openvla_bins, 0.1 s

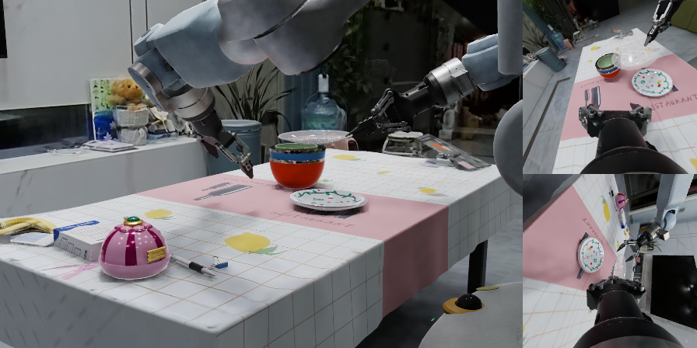R 175 -76 1199, -88 46 15, -48 -87 -14, 2. L -52 -13 1176, 33 58 75, 69 39 -61, 100. Camera 281, 0 -98 -19

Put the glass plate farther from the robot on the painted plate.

130 143 120 128 124 127 0 128 128 128 128 128 128 246
